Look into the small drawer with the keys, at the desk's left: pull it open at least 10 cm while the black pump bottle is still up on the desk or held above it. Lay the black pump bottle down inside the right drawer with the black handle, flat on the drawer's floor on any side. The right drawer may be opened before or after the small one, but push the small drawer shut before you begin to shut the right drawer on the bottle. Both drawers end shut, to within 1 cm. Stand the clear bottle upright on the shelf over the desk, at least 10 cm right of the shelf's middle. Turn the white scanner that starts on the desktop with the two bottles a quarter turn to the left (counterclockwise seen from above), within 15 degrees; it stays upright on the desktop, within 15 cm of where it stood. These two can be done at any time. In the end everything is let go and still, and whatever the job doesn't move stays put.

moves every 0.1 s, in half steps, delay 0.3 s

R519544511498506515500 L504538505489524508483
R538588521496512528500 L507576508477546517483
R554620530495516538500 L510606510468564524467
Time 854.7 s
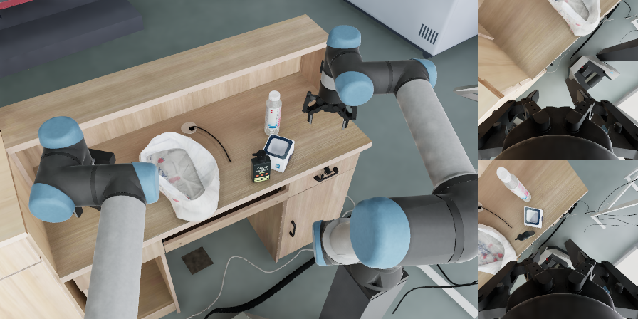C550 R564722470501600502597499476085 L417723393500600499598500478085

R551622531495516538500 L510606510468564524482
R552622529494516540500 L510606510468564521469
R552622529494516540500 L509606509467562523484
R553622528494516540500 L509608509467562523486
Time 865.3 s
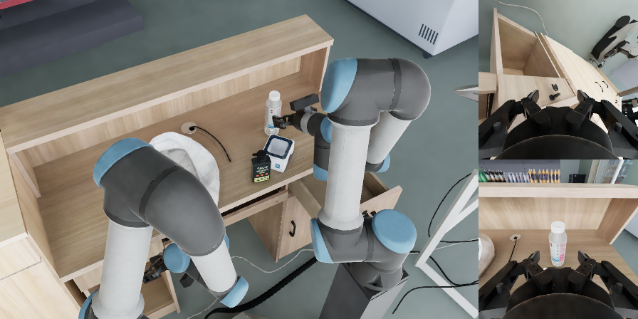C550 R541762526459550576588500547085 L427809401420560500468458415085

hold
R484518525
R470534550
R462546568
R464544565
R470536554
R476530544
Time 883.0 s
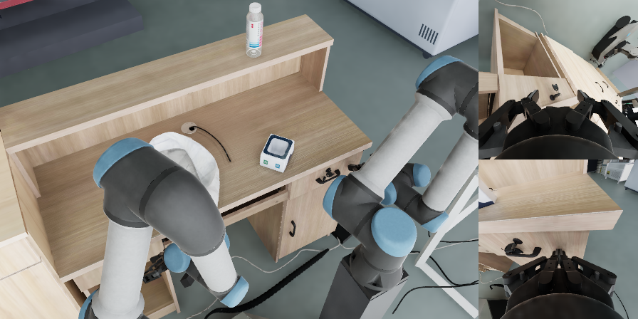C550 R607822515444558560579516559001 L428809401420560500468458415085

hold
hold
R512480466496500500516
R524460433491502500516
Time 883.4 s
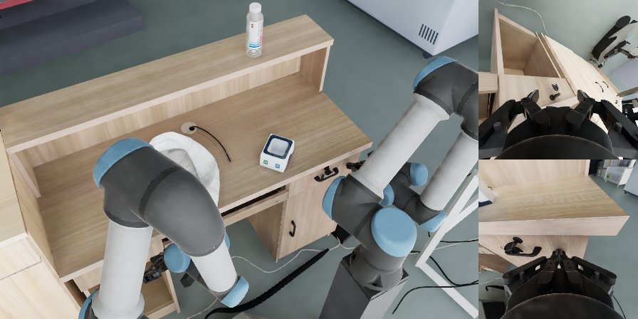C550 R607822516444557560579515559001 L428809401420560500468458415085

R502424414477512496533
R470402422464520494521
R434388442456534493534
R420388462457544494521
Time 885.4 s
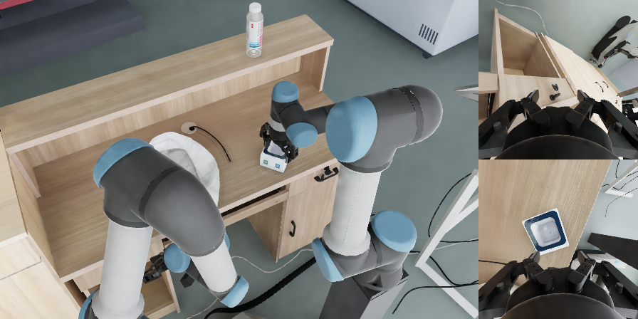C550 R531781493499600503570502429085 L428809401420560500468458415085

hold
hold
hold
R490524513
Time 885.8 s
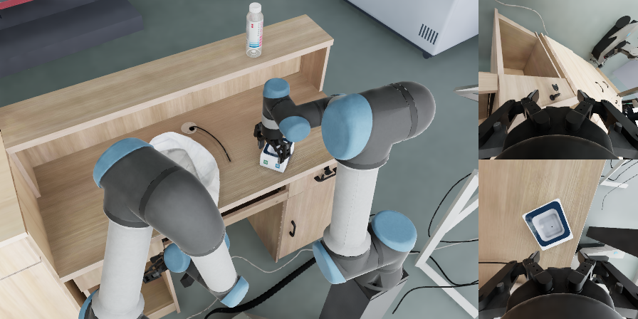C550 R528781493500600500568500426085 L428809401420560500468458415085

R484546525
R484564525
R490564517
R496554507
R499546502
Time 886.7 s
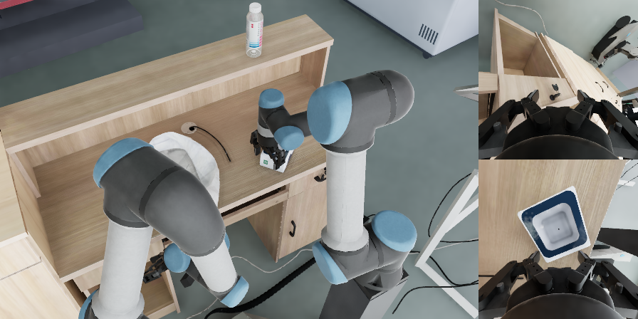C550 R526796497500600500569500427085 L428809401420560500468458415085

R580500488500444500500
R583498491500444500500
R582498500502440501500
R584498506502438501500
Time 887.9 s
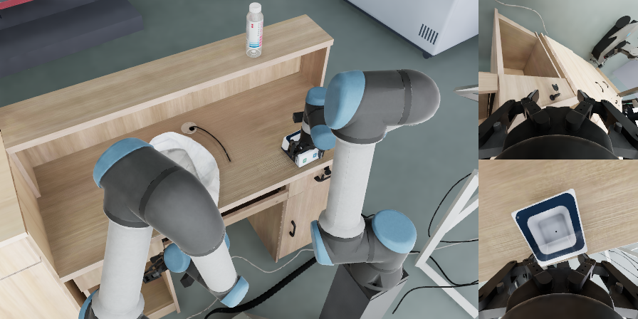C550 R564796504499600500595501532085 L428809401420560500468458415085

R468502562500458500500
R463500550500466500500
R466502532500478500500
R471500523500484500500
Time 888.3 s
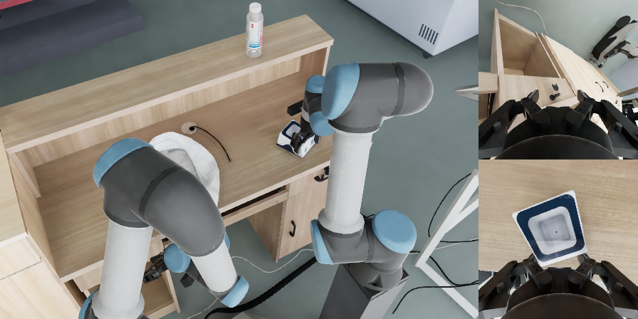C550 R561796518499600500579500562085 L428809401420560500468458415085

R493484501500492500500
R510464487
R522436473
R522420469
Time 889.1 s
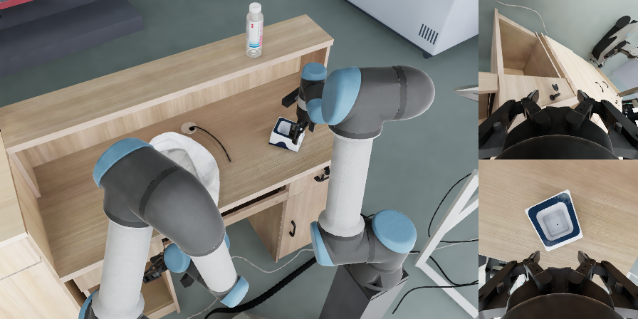C550 R560782517499600500571500571085 L428809401420560500468458415085

R510476483
R505488491
hold
hold
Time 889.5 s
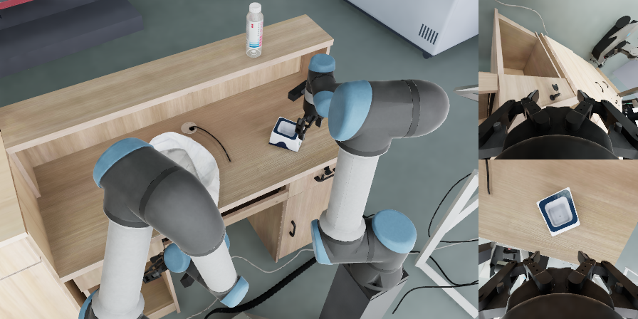C550 R563772512499600500571500571085 L428809401420560500468458415085

hold
hold
hold
hold
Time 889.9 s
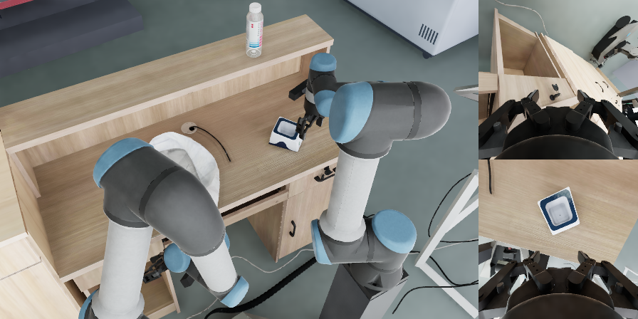C550 R563772511499600500571500571085 L428809401420560500468458415085

hold
hold
hold
hold
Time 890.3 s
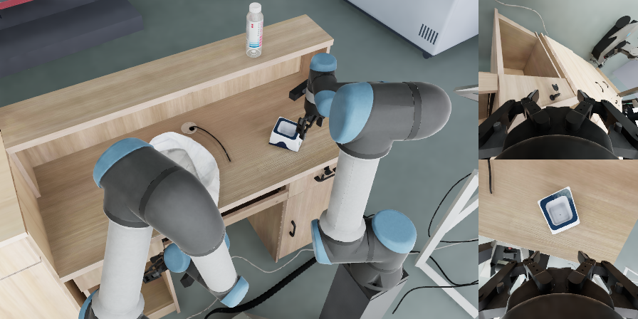C550 R563772511499600500571500571085 L428809401420560500468458415085

hold
hold
hold
hold
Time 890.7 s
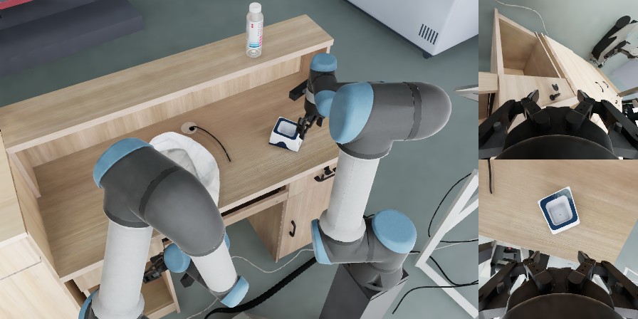C550 R563772511499600500571500571085 L428809401420560500468458415085

done
